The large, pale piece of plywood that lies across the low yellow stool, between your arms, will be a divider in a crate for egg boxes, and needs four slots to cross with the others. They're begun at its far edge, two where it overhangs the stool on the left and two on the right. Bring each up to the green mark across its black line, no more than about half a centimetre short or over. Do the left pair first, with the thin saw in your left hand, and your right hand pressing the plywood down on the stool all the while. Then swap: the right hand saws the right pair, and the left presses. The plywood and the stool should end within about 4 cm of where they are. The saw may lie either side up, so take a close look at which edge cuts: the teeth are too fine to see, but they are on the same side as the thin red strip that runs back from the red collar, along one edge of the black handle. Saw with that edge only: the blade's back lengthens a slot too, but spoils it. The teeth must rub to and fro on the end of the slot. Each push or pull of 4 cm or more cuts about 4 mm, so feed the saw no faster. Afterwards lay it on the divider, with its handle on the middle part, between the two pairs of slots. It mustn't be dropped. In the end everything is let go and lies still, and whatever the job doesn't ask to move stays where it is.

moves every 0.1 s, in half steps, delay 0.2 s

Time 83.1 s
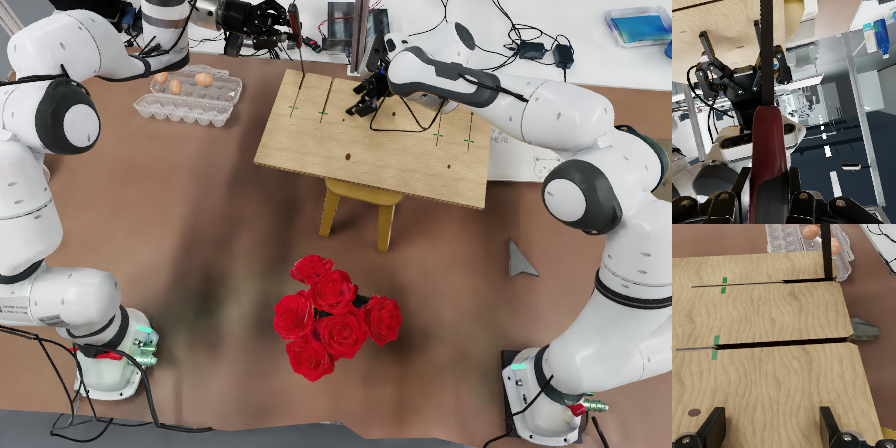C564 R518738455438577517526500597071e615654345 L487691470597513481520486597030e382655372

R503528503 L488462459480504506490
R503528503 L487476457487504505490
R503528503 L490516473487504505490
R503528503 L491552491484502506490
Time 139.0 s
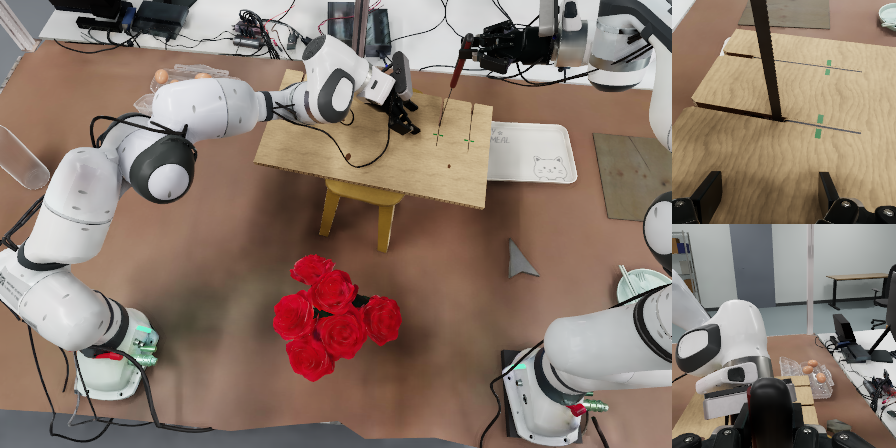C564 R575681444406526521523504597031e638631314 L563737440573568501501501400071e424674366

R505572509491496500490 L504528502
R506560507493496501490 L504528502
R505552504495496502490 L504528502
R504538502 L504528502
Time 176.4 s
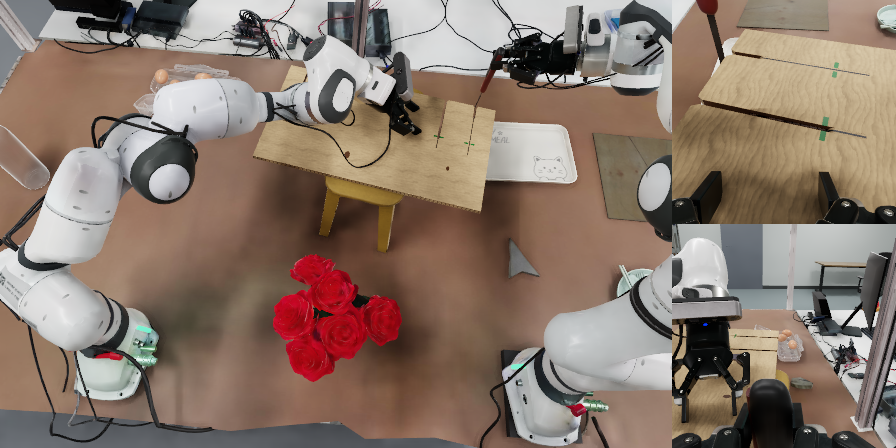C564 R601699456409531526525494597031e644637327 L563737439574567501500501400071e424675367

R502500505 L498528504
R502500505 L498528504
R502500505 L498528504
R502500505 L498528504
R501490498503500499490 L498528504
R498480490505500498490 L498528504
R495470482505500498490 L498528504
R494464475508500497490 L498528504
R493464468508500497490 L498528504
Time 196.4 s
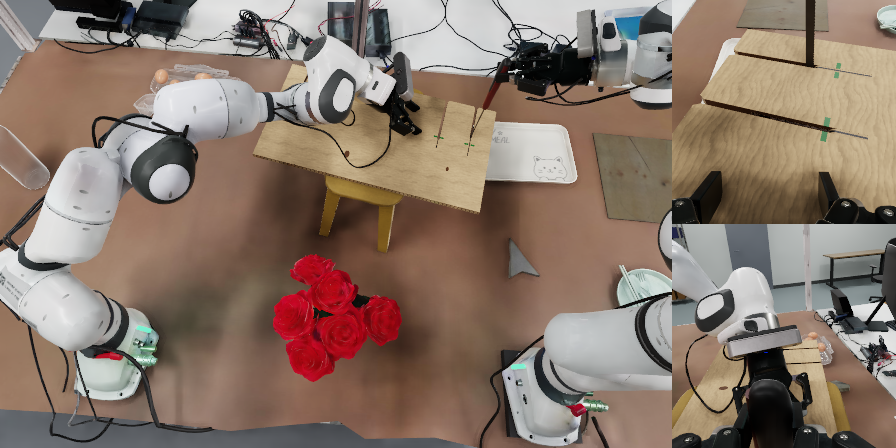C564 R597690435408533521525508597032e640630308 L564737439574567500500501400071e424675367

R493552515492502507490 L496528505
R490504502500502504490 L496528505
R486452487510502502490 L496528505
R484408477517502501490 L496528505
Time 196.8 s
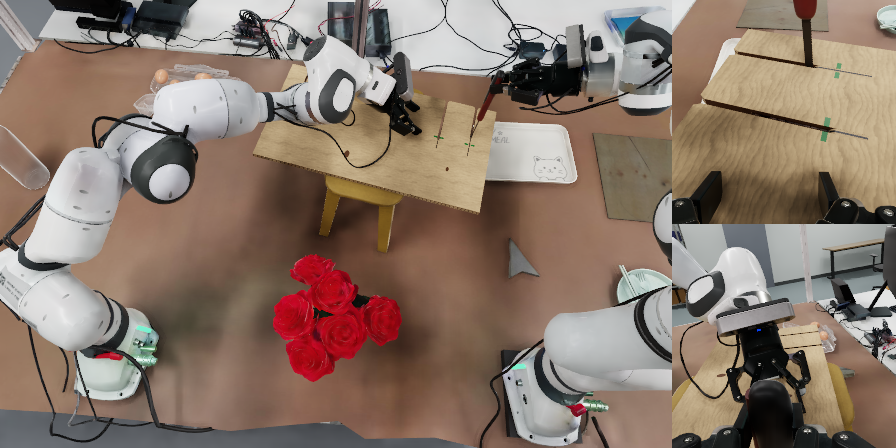C564 R597699436408534519525513596032e641631312 L564737439574567500500501400071e424675367

R481384469522502501490 L496528505
R479374460522504499490 L496528505
R479378455522504499490 L496528505
R483442475508504502490 L496528505
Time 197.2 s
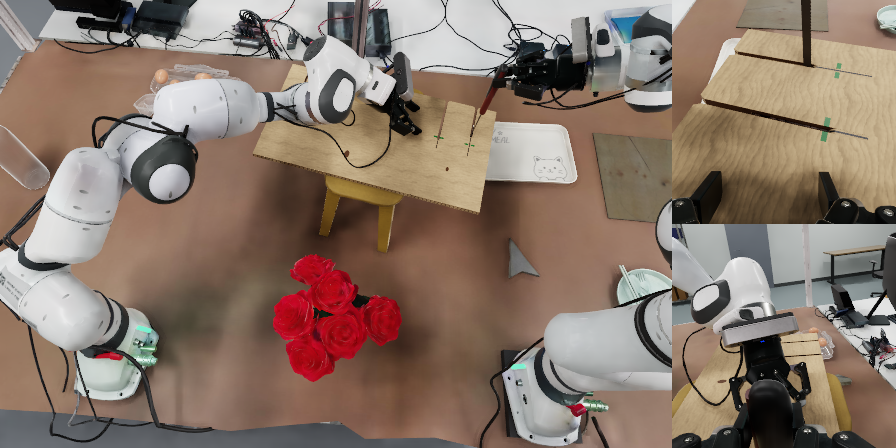C564 R597687434408533521524505597032e640629307 L564737439574567500500501400071e424675367

R488504497498504505490 L496528505
R491538509490504507490 L496528505
R495572520486504507490 L496528505
R496584527485504509490 L496528505
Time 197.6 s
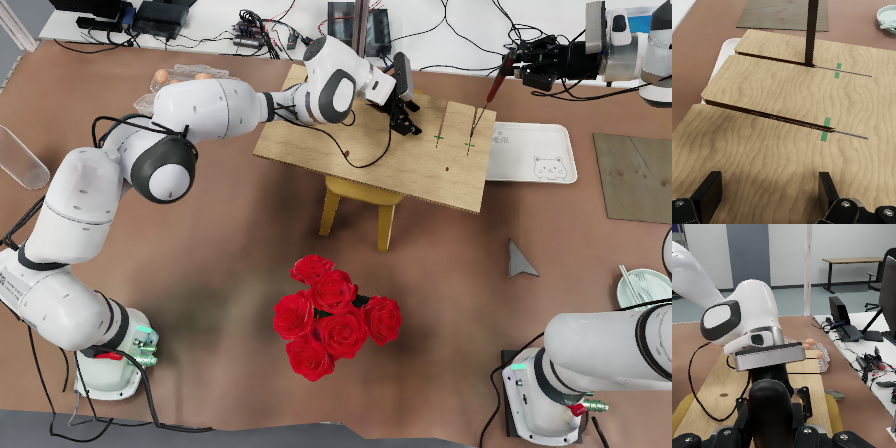C564 R596681431408533523525501597032e639628302 L564737439574567500500501400071e424675367

R495564524488504508490 L496528505
R496570523490504508490 L496528505
R495572520490504508490 L496528505
R493552516492504507490 L496528505
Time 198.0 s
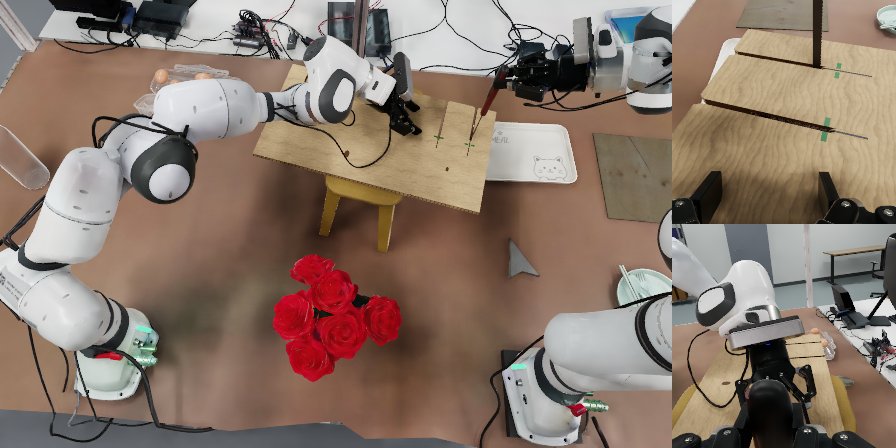C564 R596693433408534520525510596032e640630308 L564737439574567500500501400071e424675367

R488502501502504505490 L496528505
R483450488509504504490 L496528505
R481406478517504501490 L496528505
R480382471522504501490 L496528505
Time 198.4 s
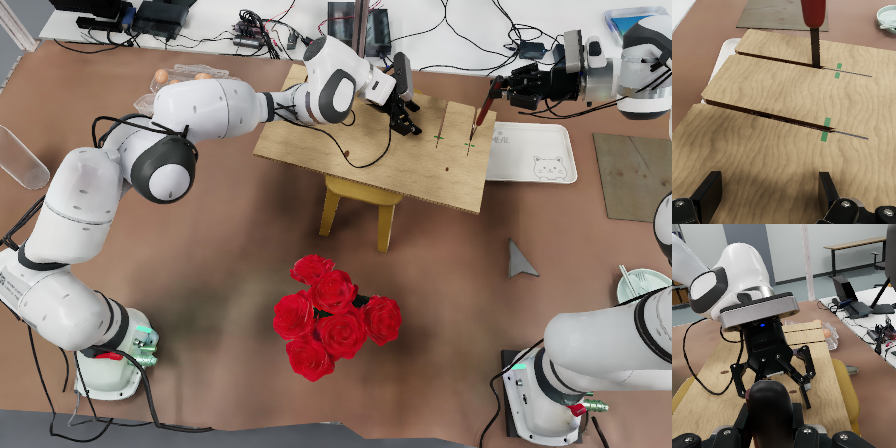C564 R597699434408534519525513596032e641630310 L564737439574567500500501400071e424675367

R478372461522502499490 L496528505
R475376453522504501490 L496528505
R481440474508504502490 L496528505
R486504496498504505490 L496528505
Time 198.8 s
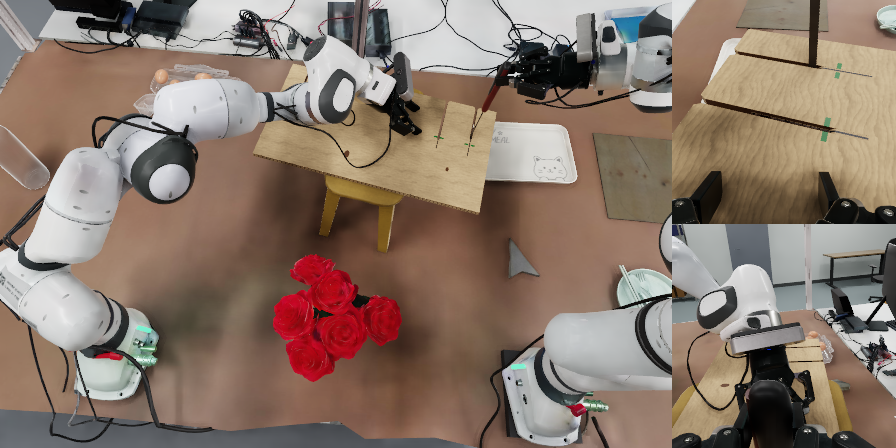C564 R596683431408533523525502597032e639629303 L564737439574567500500501400071e424675367

R491538509492504507490 L496528505
R494570519486504507490 L496528505
R496584527485504509490 L496528505
R495564524490504508490 L496528505
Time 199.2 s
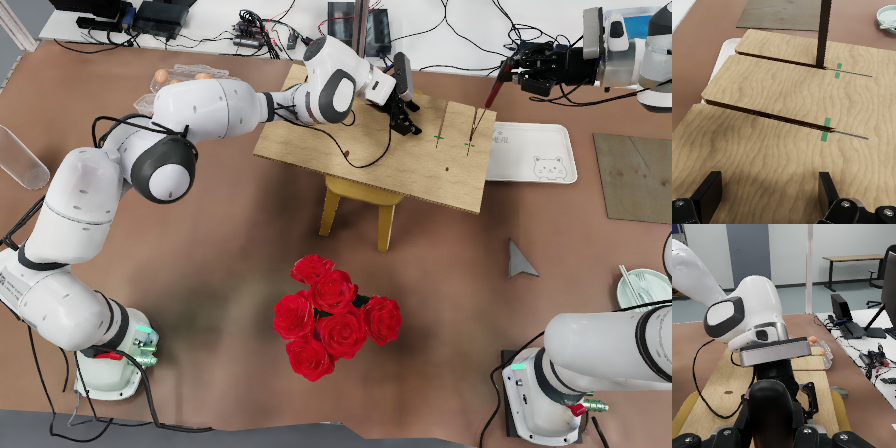C564 R595683429408533522525503597032e639628301 L564737439574567500500501400071e424675367

R496568523490504508490 L496528505
R494572522490504508490 L496528505
R493552516492504507490 L496528505
R488500503502504505490 L496528505
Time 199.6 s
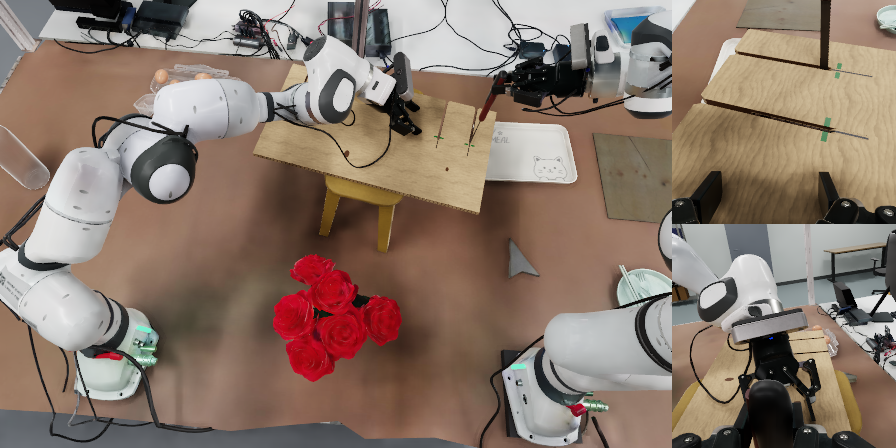C564 R596695431408534520525511596032e640629307 L564737439574567500500501400071e424675367

R483450488509504504490 L496528505
R481406480517504501490 L496528505
R479382473522504501490 L496528505
R477372463522504501490 L496528505
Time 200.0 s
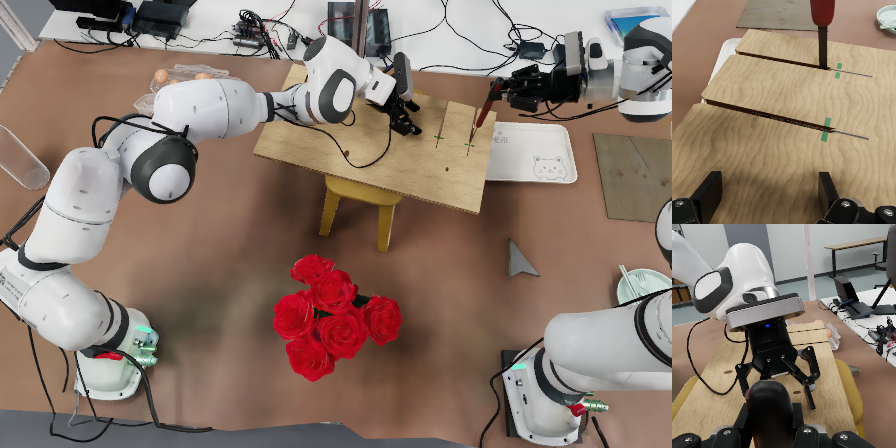C564 R596696432408534520525511596032e640630307 L564737439574567500500501400071e424675367

R476376456522504501490 L496528505
R482438476509504504490 L496528505
R489502499498504505490 L496528505
R492536512490504507490 L496528505
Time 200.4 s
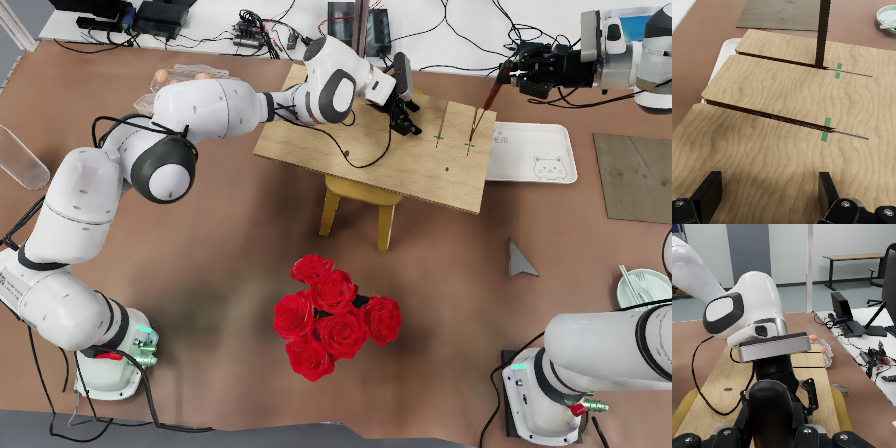C564 R595679428409533524525499597032e639628300 L564737439574567500500501400071e424675367

R495568524485502509490 L496528505
R497578530485502509490 L496528505
R496564527490504508490 L496528505
R495556524491504509490 L496528505
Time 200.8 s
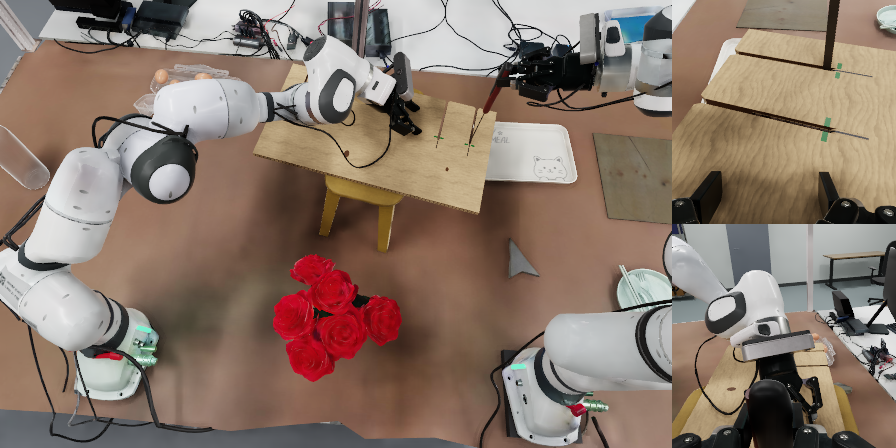C564 R595689429408534521525507597032e639628302 L564737439574567500500501400071e424675367

R496544523494504508490 L496528505
R494534522497504507490 L496528505
R495522520499504506490 L496528505
R494514517499504506490 L496528505
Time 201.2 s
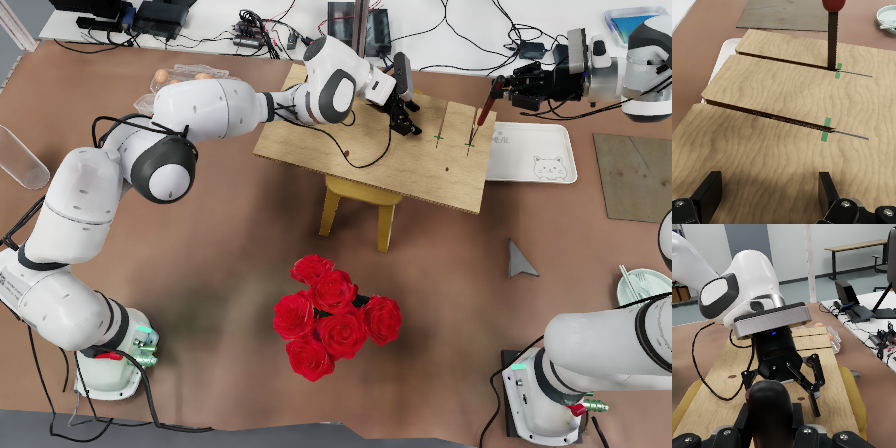C564 R596696430408534519525512596032e640629307 L564737439574567500500501400071e424675367

R493510516501504507490 L496528505
R494504522501504507490 L496528505
R495500526502504505490 L496528505
R496496533504504506490 L496528505
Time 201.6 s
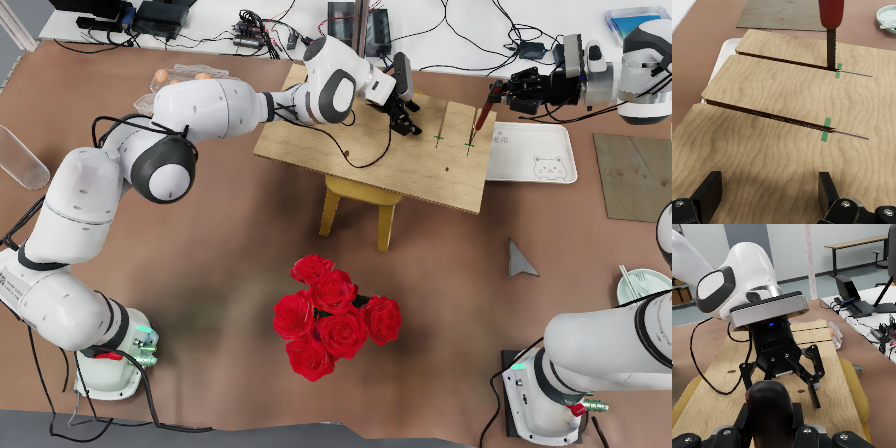C564 R596700430408534519525514596032e641630309 L564737439574567500500501400071e424675367

R497492536504504506490 L496528505
R498492539504504506490 L496528505
R498492539504504506490 L496528505
R497492531504504506490 L496528505
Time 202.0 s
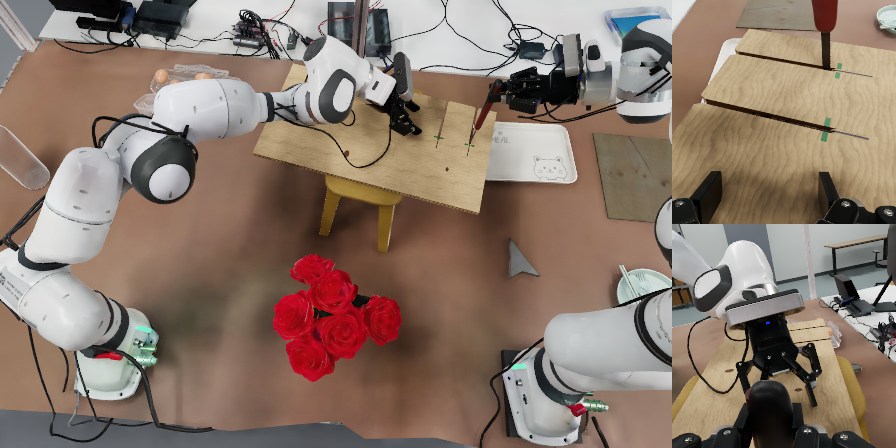C564 R596700432408534519525514596032e641630311 L564737439574567500500501400071e424675367

R495490526504504506490 L496528505
R494490522504504506490 L496528505
R494488519504504506490 L496528505
R494488519504504506490 L496528505
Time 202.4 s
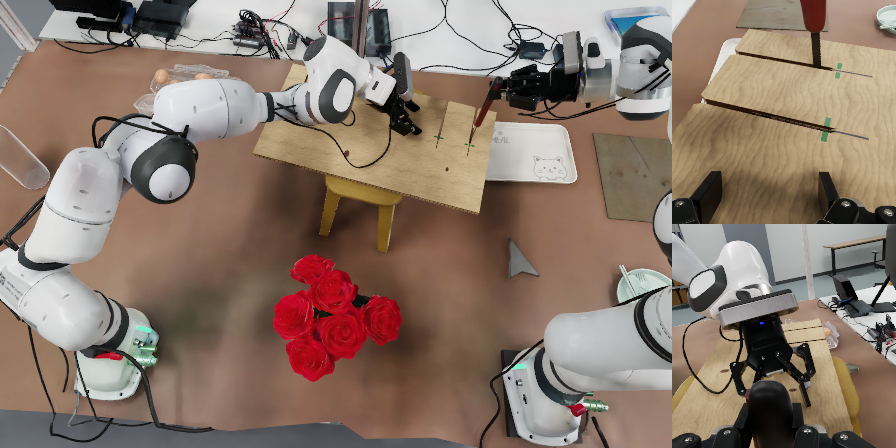C564 R597701434408534519525514596032e641631312 L564737439574567500500501400071e424675367

R493490516504502506490 L496528505
R492494514 L496528505
R491496509 L496528505
R493496506 L496528505
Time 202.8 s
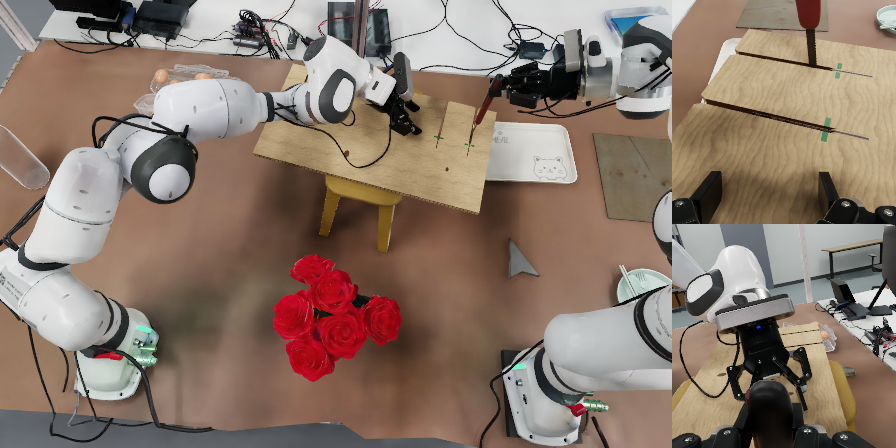C564 R597700436408532520526514596032e641631313 L564737439574567500500501400071e424675367

R495496502 L496528505
L496528505
L496528505
L496528505
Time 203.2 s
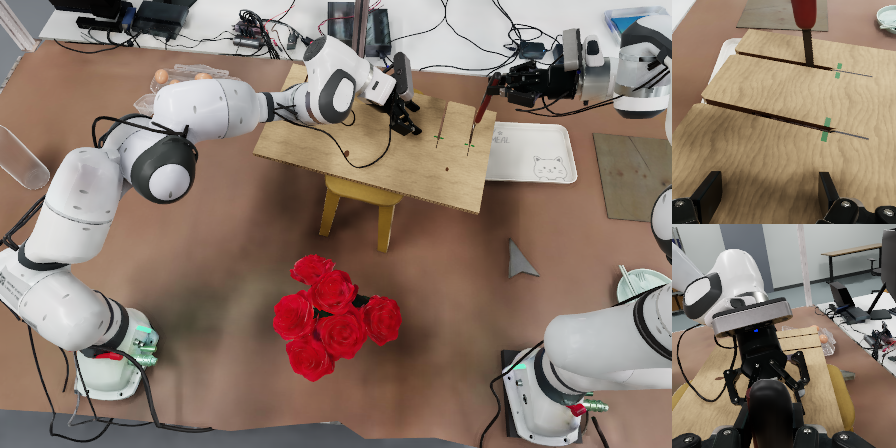C564 R596699437407531520525513596032e641631314 L564737439574567500500501400071e424675367

L496528505
L496528505
L496528505
R498500481498502499490 L496528505
R494500464498504499490 L496528505
R492500459 L496528505
R492500455 L496528505
R493470453505504498490 L496528505
R493440453511504494490 L496528505
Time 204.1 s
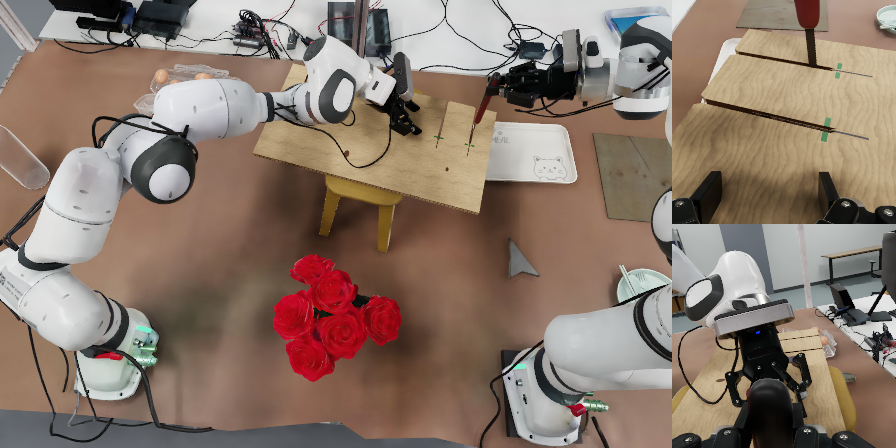C564 R595699435407530520525514596031e641631312 L564737439574567500500501400071e424675367

R493414453514504493490 L496528505
R493400453517504492490 L496528505
R493400448517506492490 L496528505
R494404447515506491490 L496528505
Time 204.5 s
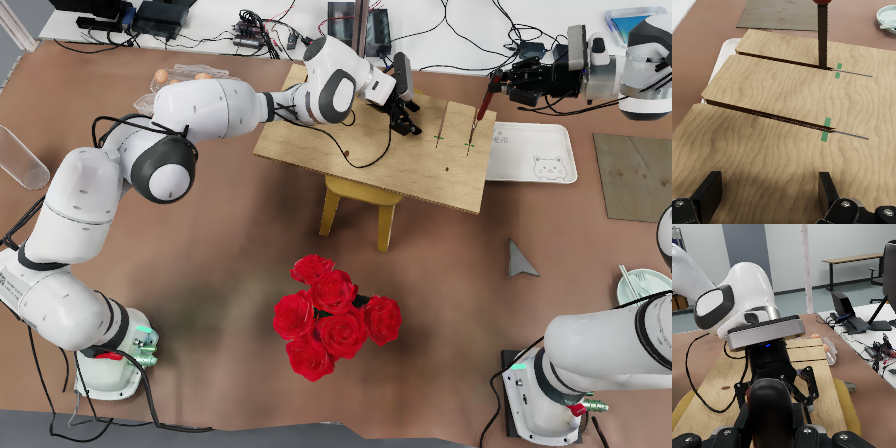C564 R594688432407530522525506597031e640629305 L564737439574567500500501400071e424675367

R499466469502506495490 L496528505
R508526493491506496490 L496528505
R510560507486506498490 L496528505
R512590517481506498490 L496528505
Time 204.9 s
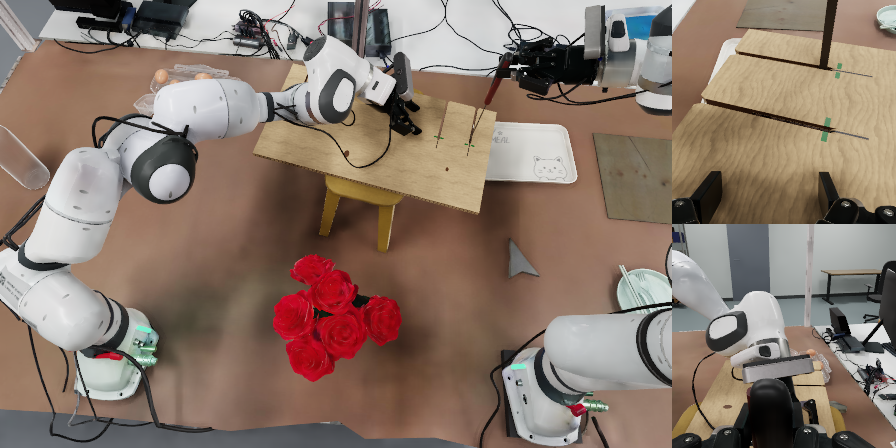C564 R593676428407529525525498597031e639628297 L564737439574567500500501400071e424675367

R512598521480504500490 L496528505
R511582518483504499490 L496528505
R511576514485504500490 L496528505
R510564511487504499490 L496528505
